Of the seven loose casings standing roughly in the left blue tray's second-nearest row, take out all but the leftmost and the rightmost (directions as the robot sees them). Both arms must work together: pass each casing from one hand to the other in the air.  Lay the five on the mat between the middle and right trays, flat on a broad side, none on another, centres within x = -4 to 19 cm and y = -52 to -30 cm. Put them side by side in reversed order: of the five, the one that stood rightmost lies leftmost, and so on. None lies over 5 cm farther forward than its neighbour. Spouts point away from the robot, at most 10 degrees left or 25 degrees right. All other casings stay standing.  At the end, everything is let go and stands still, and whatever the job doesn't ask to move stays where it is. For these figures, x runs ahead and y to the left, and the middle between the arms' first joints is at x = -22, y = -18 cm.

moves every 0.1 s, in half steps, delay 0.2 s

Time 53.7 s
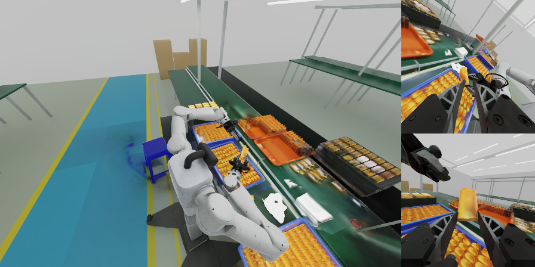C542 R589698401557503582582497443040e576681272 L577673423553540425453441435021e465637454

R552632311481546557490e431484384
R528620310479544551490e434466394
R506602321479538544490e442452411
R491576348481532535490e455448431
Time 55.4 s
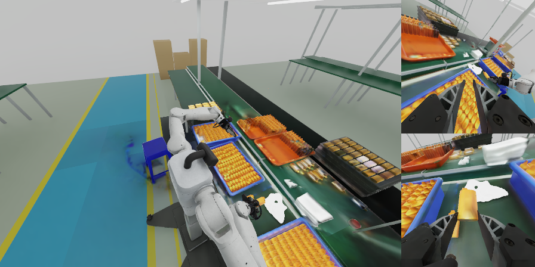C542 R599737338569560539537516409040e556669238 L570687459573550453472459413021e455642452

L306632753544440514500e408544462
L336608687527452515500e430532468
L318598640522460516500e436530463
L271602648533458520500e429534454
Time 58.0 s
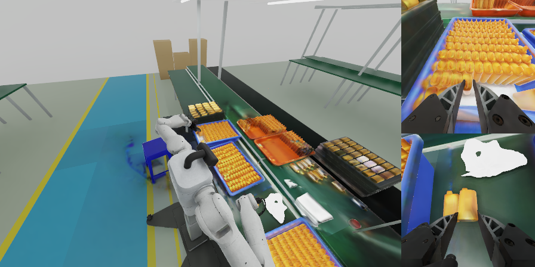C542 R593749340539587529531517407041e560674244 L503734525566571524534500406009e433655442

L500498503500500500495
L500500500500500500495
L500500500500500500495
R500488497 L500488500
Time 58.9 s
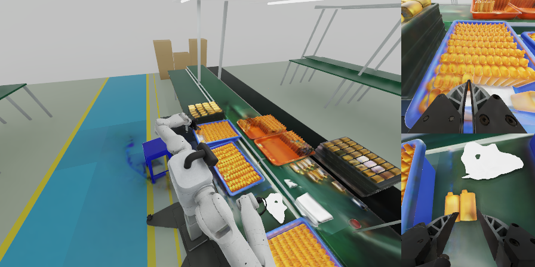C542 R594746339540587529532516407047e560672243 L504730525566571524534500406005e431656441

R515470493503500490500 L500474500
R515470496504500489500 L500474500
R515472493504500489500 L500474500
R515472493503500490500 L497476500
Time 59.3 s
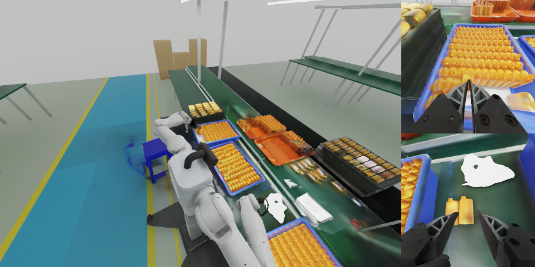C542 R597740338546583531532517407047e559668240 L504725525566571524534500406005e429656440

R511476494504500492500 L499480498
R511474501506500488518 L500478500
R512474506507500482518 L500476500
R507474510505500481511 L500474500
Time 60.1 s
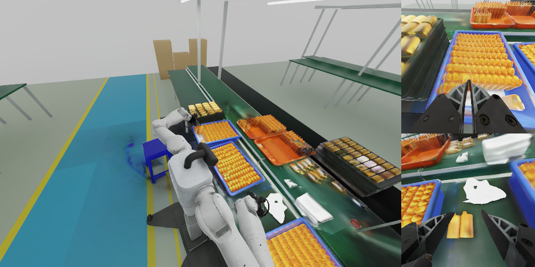C542 R603729338563568537535516408065e557664238 L504715525567571524534500406005e427656438

R503482508506500485500 L500476500
R498494504504500495500 L500488500
R495500504
R497500502
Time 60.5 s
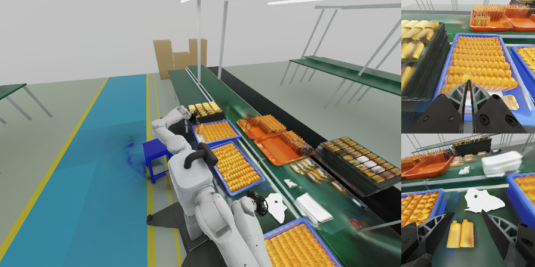C542 R604726339570560539537516408065e557665238 L504711525567571524534500406005e427656438

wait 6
L520492493499504498495e504498505
L573474467494514492495e518488517
L647446425485528484495e541476534
L700426379477542483495e564466547
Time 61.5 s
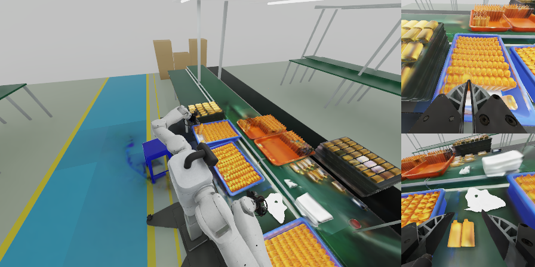C542 R604726340569561539537517409065e557665238 L509709523569569520531497405005e430654440

L723414331469554483495e583460552
L720408288465560484495e596456550
L695414254459564489495e604456544
L655420239456564496495e607458534
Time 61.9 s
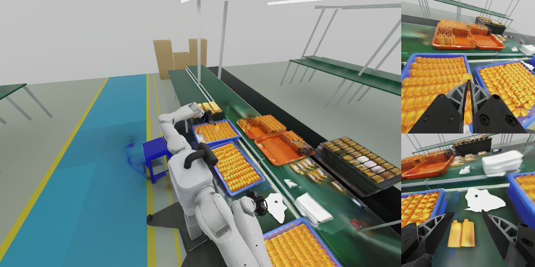C542 R604726340569561539537517409065e557665238 L552692490578559480496473404005e443647448

L614422251460558500495e601460523
L576434280464550502495e589468515
L542454331474540505495e570476506
L519476397484524505495e544486501
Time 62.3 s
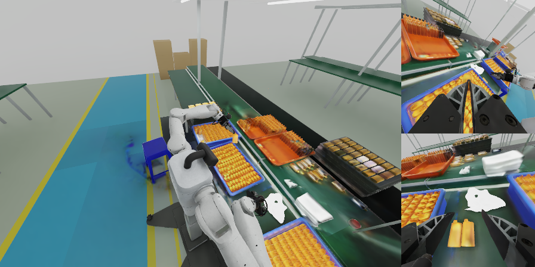C542 R604726340569561539537517409065e557665238 L577675440561544434459446426005e461640454

L508492458494510502495e518494501
L501500492
hold
hold
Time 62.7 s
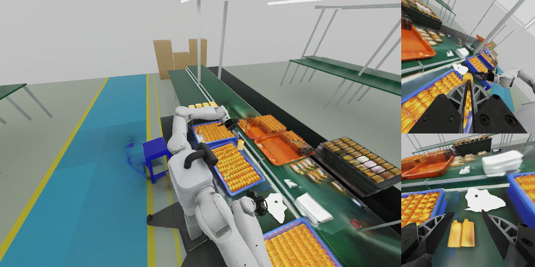C542 R604726340569561539537517409065e557666238 L579673427552541425453441435005e469638454

hold
R502496509500498497500e504508505
R505488536504494489500e511522514
R510474568510486480500e520538530
R507462601513478475500e533548546
R498446628514472466500e544552564
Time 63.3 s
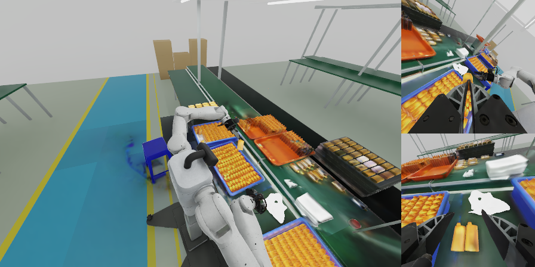C542 R605722348572553545543517412065e560670242 L579673427552541425453441435005e469638454

R480428651517466457500e553550583
R457416664516462452500e559540596
R433410662515458448500e558526605
R413408653514456446500e555510604
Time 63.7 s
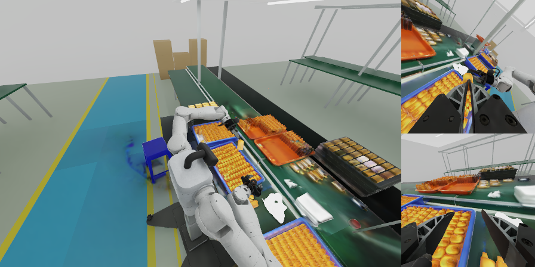C542 R600707378570525567567510427065e568678257 L579673427552541425453441435005e469638454

R402418628513460447500e548496599
R402430603511464451500e540488588
R419452572506472462500e528486566
R450474541503484478500e516488541
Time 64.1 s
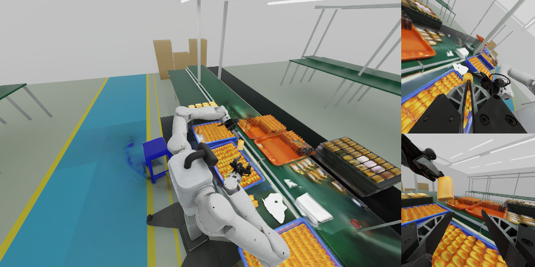C542 R580689405550493587586487450065e578680275 L579673427552541425453441435005e469638454

R483494513500494490500e507494515
hold
R504502499
R504502499
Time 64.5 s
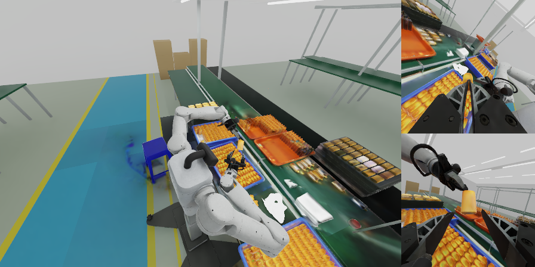C542 R573685411542487590588480456065e580679282 L579673427552541425453441435005e469638454

R504502499
R504502499
hold
hold
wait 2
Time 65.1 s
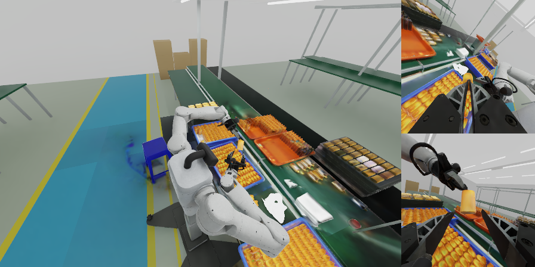C542 R574685411542487590587479456065e581679282 L579673427552541425453441435005e469638454

R502500503500500500490 L498500497
R505500506500500500490 L498500494
R503498508500500500494 L497500492
R502496509 L497498492
R502494509 L497498492
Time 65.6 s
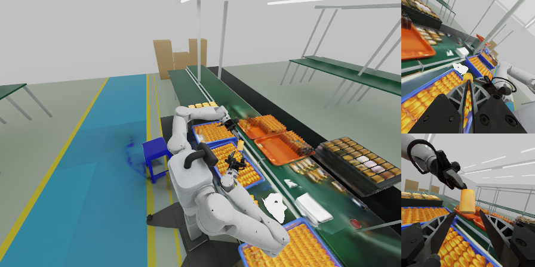C542 R575686411542488590587478456056e581679282 L578673426552541425453441435005e468638454

R500494507 L498498494
R500494507 L498498494
R502496506 L498498494e496488498
R502494506 L498496494e496488498
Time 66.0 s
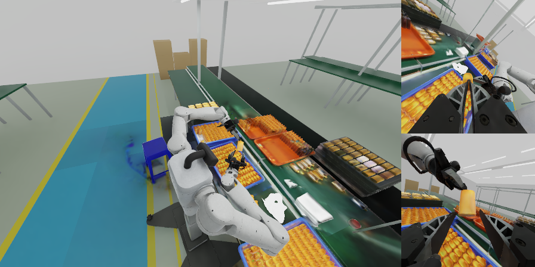C542 R575686412542488590587478456056e581679283 L578673425552541425453441435005e467638454

R500494507 L498496494
R500494507 L498496494
R500496507 L496500495
R502496506 L496500495
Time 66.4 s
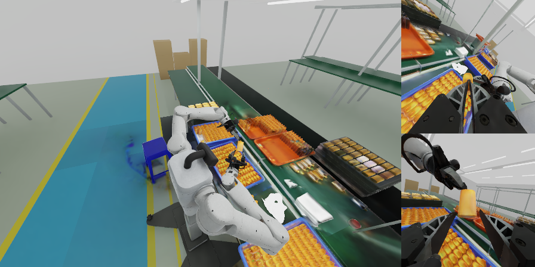C542 R576686413542488590587478456056e581678284 L577673424552541425453441435005e467637454

R502494506 L498500494
R502494506 L498498494
R500494507 L498498494
R499496506501500502460
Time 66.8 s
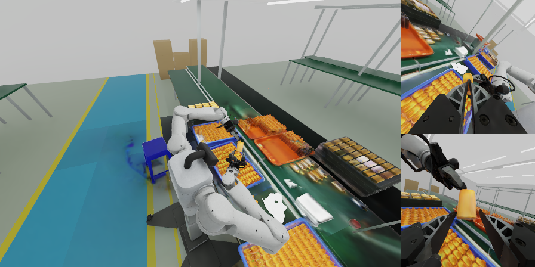C542 R576686414542488590587478456056e581678284 L577673423552541425453441435005e466637454

R498494504503500500460
R498496501502500499460
R498496501500500500460
R498496501500500500460
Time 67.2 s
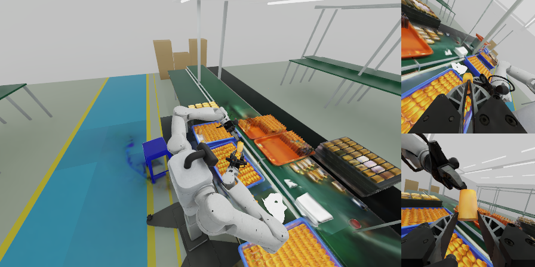C542 R576685414542488590587478456040e581679285 L577673423552541425453441435005e466637454

R498496501501500502460
L500500500500500500517
L499500498500500500517
L500500500500500500513
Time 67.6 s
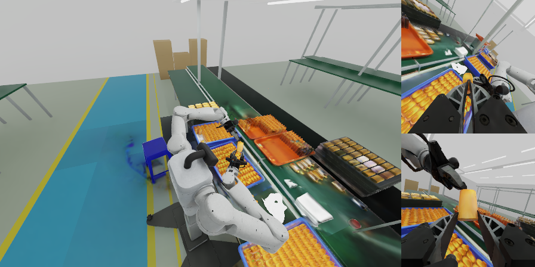C542 R576685415542488590587479456040e581679285 L577673423553541425453441435009e466637454

hold
hold
hold
hold
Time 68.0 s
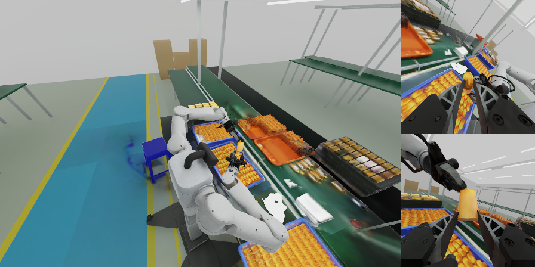C542 R576685415542488590587479456040e581679283 L577673423553541425453441435021e466637454

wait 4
R513510490498502504490e497502490
R541538461495512516490e488508461
R576576419490524533490e475514428
R593610378487534548490e460512399
R595630341483542556490e447504382
R582640311480548556490e437488375
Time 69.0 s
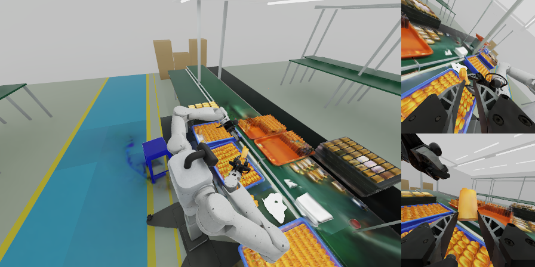C542 R589699400556504583583496444040e576679271 L577673423553541425453441435021e466637454

R557636292477548553490e432466378
R529624288478546550490e432448388
R510598300477542543490e439436408
R495574330478534534490e451434429
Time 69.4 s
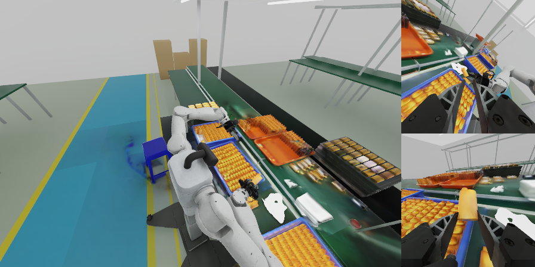C542 R602727359572542556556514418040e564674249 L577673423553541425453441435021e466637454

R488546370483524523490e465442454
R490524422490514513490e480462475
R497508470495506504490e493484490
R500502493
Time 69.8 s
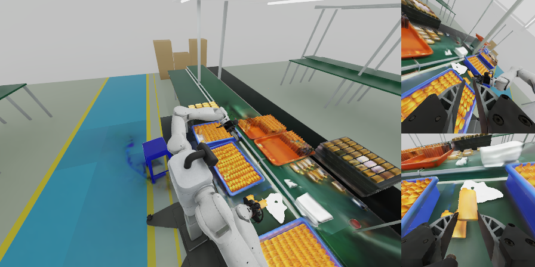C542 R601739331571561536537512408040e556664237 L577673423553541425453441435021e466637454

hold
hold
hold
L499502516502496499500e494502499
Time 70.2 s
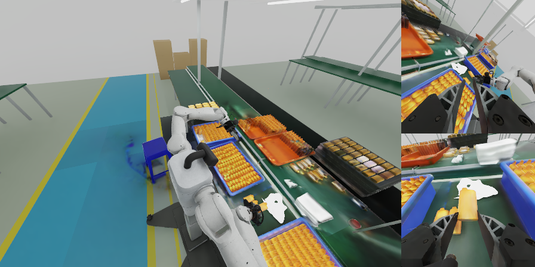C542 R601739330571561535536512408040e555663236 L577673423553541425453441435021e465637454

L498510562511486494500e480504497
L490520629521474491500e462508496
L474526689530462490500e450512493
L447532730536454488500e436520489
L411542755538450491500e431530485
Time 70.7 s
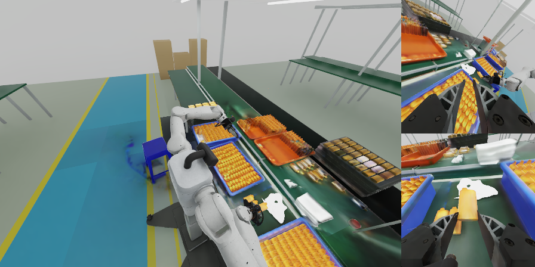C542 R601739330571561535536512408040e555663236 L575677446566547441461454420021e459639453

L372558760540448497500e430540481
L337578747537448502500e429548476
L309598715529450508500e436554473
L293624674522454516500e445560471
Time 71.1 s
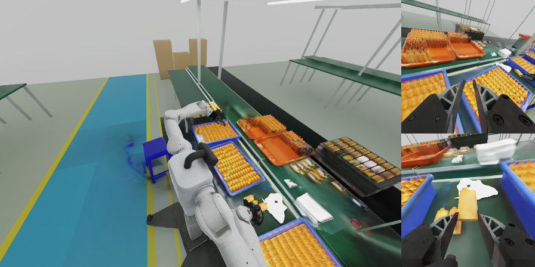C542 R601739330571561535536512408040e555663236 L551688498581556483492483402021e446646449

L304626628518462517500e455568471
L331616585511470514500e468564474
L360610547505478514500e477554477
L396592522501484512500e487542483
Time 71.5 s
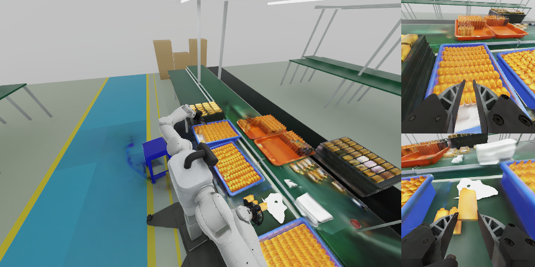C542 R601739330571561535536512408040e555663236 L511715527573567513520498402021e437657444

L440558508499492506500e493526490
L478522501e499510496
L496504501
hold
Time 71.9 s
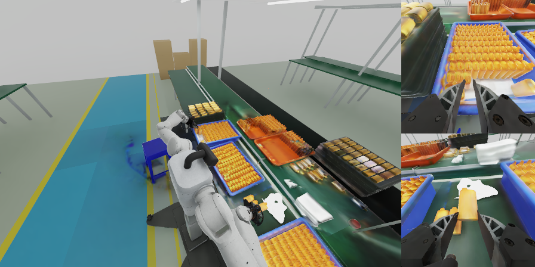C542 R601739330571561535536512408040e555663236 L496728529568571519527500404021e434663442

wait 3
R496512498495500514490 L508506501500496500500
R492524496489500529490 L515512503500494500500
R503510500492500519490 L516510501
R506508501493500518490 L514510502500496500500
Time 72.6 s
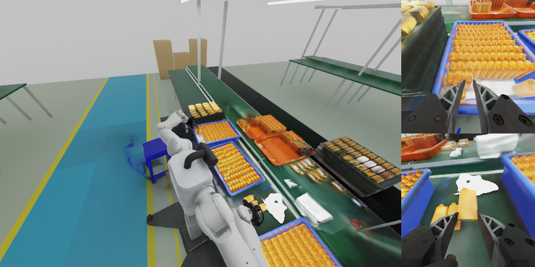C542 R598743330563571532535512407040e556663237 L497729530568571521529500404021e434664442

R496524498488500527490 L516512505500494500500
R504512502493498518490 L516510501
R504512502493500518490 L514514502
R495522494488500527490 L514520505
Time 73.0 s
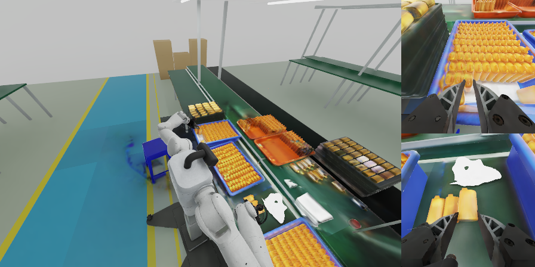C542 R598746330551581528534511407040e558663238 L500731531567571522531500405021e436665442

R502512503494500515490 L511514504
R510504503 L508504504
R502504503500500500514 L502500503502498499478
R500502500501500502507 L501500502500498500478
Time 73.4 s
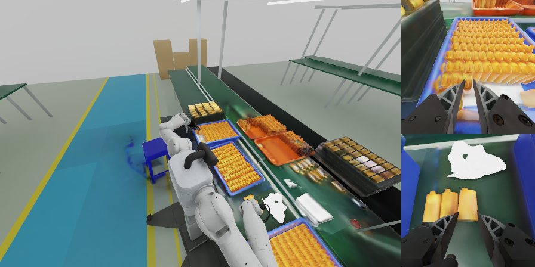C542 R597749329542588524533510406040e559664239 L502734531567571522531500405015e437666443

R498502501501500502505 L500502497500500500491
hold
hold
hold
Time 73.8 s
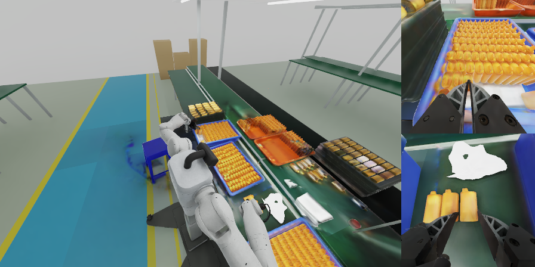C542 R597749329541588524533510406047e559664239 L502734531567571523532501405005e437666443

R500488500 L500490500
R500476500 L500478500
R503474500 L500478500
R507474502502500493500 L500476500
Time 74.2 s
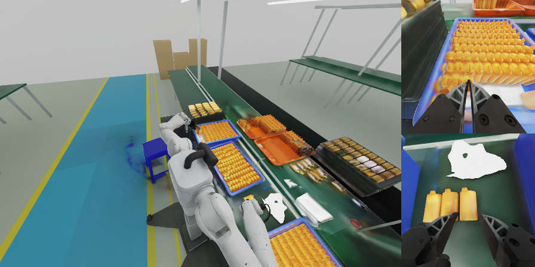C542 R597747329541588524533510406047e559664239 L502732531567571523532500405005e436665442

R509472505503500490500 L500474500
R510470507504500489500 L501470502
R512468506504500489500 L500470500
R511468504504500489500 L500470500
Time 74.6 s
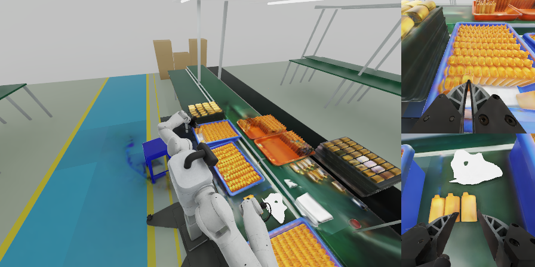C542 R599742329546585525533510406047e558662238 L502727531567571523532500405005e435664442

R510468507506500488500 L500472500
R509470505505500491500 L500474500
R509472508506498488519 L500474500
R514470512507500482519 L500474500
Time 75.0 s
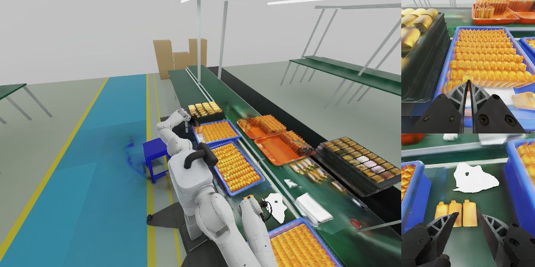C542 R600737330551581527533511406047e558660237 L502722531567571523532500405005e434663442

R510476513508500484510 L500476500
R507478512508500484500 L501476502
R500488507504498492500 L501484502
R500490507504498492500 L500484500
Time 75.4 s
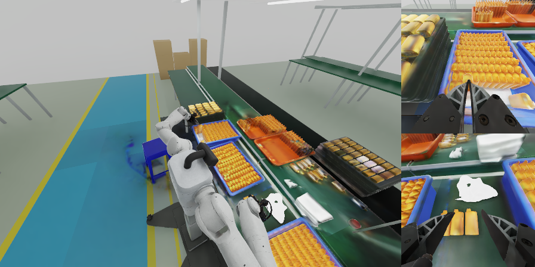C542 R604731333562572532534511407065e557660237 L502717531567571523532500405005e433662441

R507480510506500485500 L500478500
R507480512508500484500 L501474502
R505480514508500484500 L501476502
R500490507504500492500 L501484502
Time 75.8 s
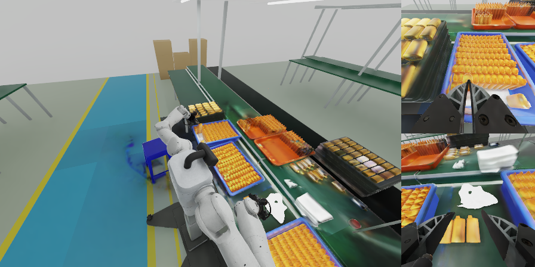C542 R606727334569564535536512407065e557660237 L502713531567571523532500405005e433662441

R495500504 L501492502
R497500502
R497500502
hold
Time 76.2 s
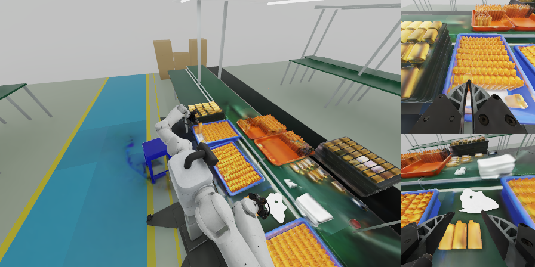C542 R606726335571561536536512408065e557661237 L502711531567571523532500405005e433661442

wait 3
L510492497499502498496e502496503
L542468486498508494496e506484508
L584440468495516491496e514470515
L625418442494524489496e524456522
L656406411490532487496e532448526
L675410373483540488496e545444529
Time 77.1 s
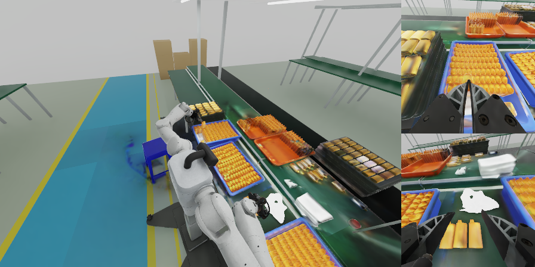C542 R606726335571561536536512408065e557661237 L517700525574566514522495403005e436656444

L681418335477546490496e559444531
L676434302471550492496e568448529
L658452275465552497496e575456526
L629464264461552502496e580464522
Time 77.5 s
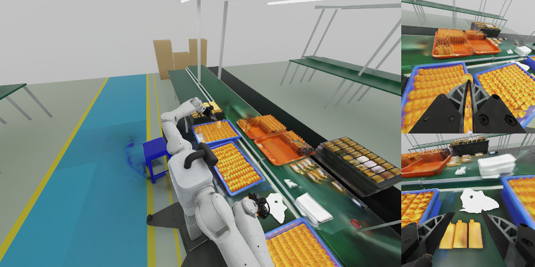C542 R606726335571561536536512408065e557661237 L554681493579558479491478403005e447645450

L600472266461550505496e579472517
L569484285460544508496e573482512
L544486317466538508496e562490508
L522492362473528508496e548494503
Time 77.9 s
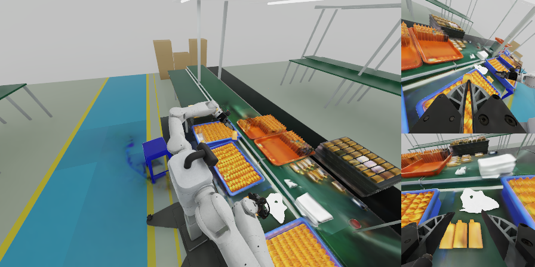C542 R606726335571561536536512408065e557661237 L577673442561545435458449425005e462639453

L509496417484516505496e528498501
L503502468495506504496e511500501
L501500494
hold
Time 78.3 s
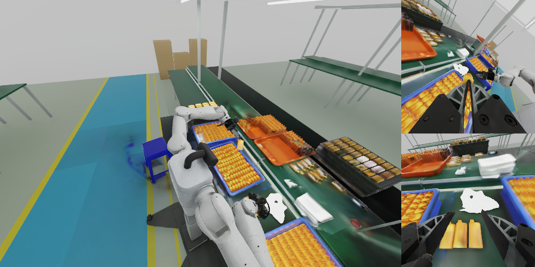C542 R606726335571561536536512408065e557661237 L579673427553540425453441435005e468638454

hold
hold
R503498510500498497500e502506503
R505488539505492491500e513520513
R507476575509484483500e525536529
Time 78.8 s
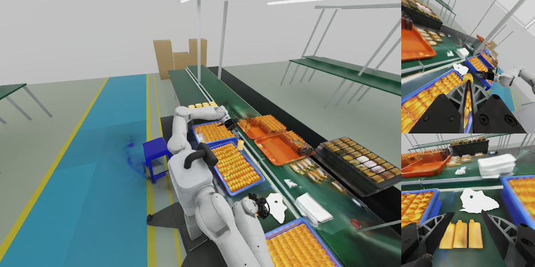C542 R606725336571560536537512408065e558663238 L579672427553541425453441435005e468638454

R505462612513476475500e535550546
R493446642516468465500e544558564
R475432661518462458500e552556581
R450420672519458453500e556546596
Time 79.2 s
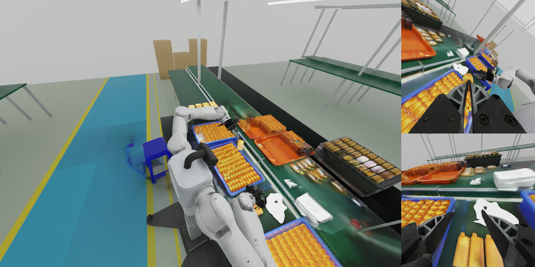C542 R606717358573542553554511417065e565671247 L579672427553541425453441435005e468638454

R429410670519456450500e556534606
R408408659517456449500e550522608
R397412635515458451500e542510601
R396428608514464456500e533500588
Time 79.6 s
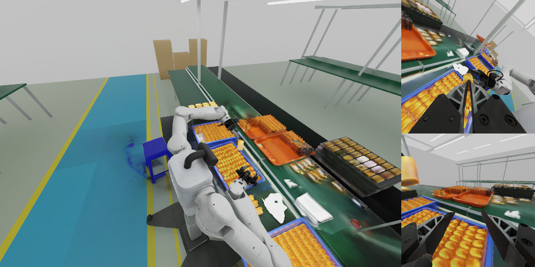C542 R592698393561507579579496439065e575678266 L579672427553541425453441435005e468638454

R416448575510474467500e524494570
R447472543505484481500e514494542
R482490516503494490500e504496515
hold
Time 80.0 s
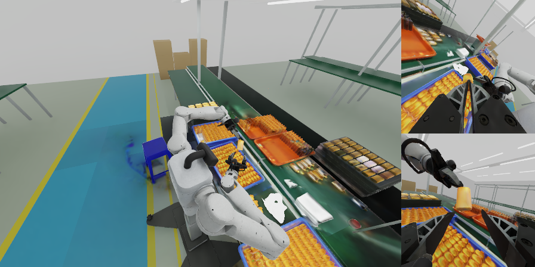C542 R574685410543487590587480455065e580679281 L579672427553541425453441435005e468638454

hold
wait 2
R502500503500500500491 L499502496
R504500505500500500491 L497502492
R505498506500500500494 L495500491
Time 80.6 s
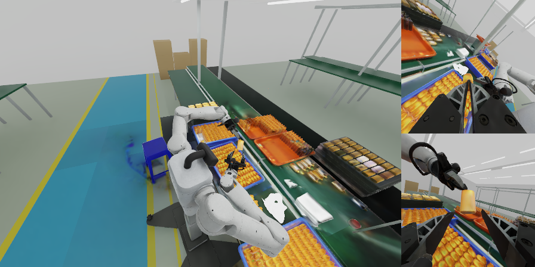C542 R574686411542487590587479456059e581679282 L579673427553541425453441434005e468638454

R508496507 L497500492
R506496505 L498500494
R505498506 L498500494
R504498505 L496498495e499488498
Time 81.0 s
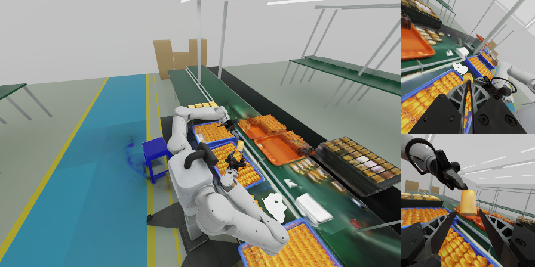C542 R575686412542487590587479456056e581679283 L578673425553541425453441434005e467638454

R505496504 L496498495e499488498
R506496505499500498500 L498500494
R505496506 L500500493
R504496505 L496502495
